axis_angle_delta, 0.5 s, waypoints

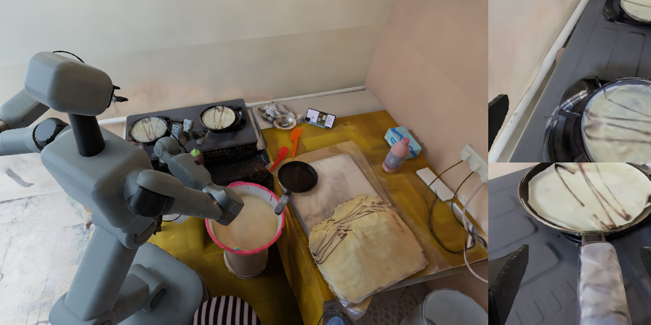R 531 92 178, 87 17 -46, 19 -98 1, 79. L 422 454 310, 77 -29 -58, -37 -93 -3, 100. Camera -249 -698 1196, 54 36 -76, 55 -83 -1

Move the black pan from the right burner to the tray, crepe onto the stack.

right position: 3.2 -1.1 -3.8; rotation: -0.10 0.97 0.23 8.0; gripper: 5.2
